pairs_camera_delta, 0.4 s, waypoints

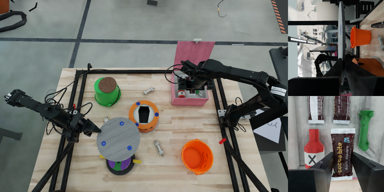R 274 -41 887, 2 27 96, 100 -1 -2, 26. L -198 153 687, 94 29 -16, 2 43 90, 4. Camera 919, -2 -44 -90

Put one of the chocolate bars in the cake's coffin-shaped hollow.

R: position x=-112 y=+15 z=-95 rotation rx=+0.0 ry=-5.4 rz=+3.6 grip=-5 | L: position x=+0 y=+0 z=+0 rotation rx=+0.0 ry=-0.1 rz=+0.0 grip=-4
